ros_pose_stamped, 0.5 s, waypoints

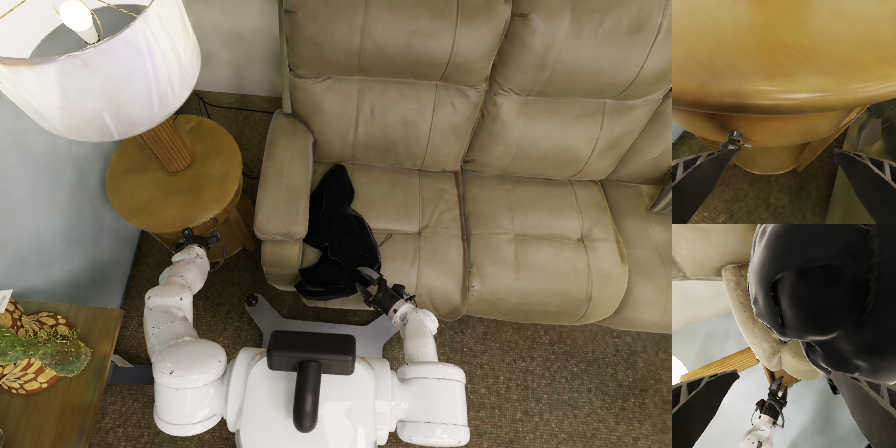R 346 -101 -9, 63 73 -28, -43 2 -90, 86. L 477 467 -62, 66 22 -72, 39 -92 8, 86. Camera 18 -29 1310, 37 1 -93, 7 -100 2
right_pose: {position: {x: 0.3460, y: -0.1011, z: -0.0094}, orientation: {x: -0.692, y: 0.404, z: -0.109, w: 0.588}}
right_gripper: {position: 0.0862}
left_pose: {position: {x: 0.4770, y: 0.4669, z: -0.0621}, orientation: {x: -0.906, y: -0.201, z: -0.372, w: 0.038}}
left_gripper: {position: 0.0857}

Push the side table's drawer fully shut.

left_pose: {position: {x: 0.4829, y: 0.4706, z: -0.0571}, orientation: {x: -0.902, y: -0.203, z: -0.379, w: 0.040}}
